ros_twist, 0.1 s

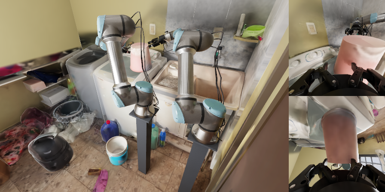R 525 475 1121, -47 81 -35, -85 -53 -9, 88. L 467 663 1051, 74 -54 -40, -61 -79 -7, 87. Camera -656 -177 1442, 71 42 -56, 51 -86 0

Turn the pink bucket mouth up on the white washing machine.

right_twist: {linear: {x: 0.014, y: -0.012, z: -0.040}, angular: {x: 0.09, y: 0.08, z: 0.07}}
right_gripper: {position: 0.088}
left_twist: {linear: {x: -0.014, y: 0.014, z: -0.014}, angular: {x: 0.02, y: 0.01, z: 0.04}}
left_gripper: {position: 0.087}
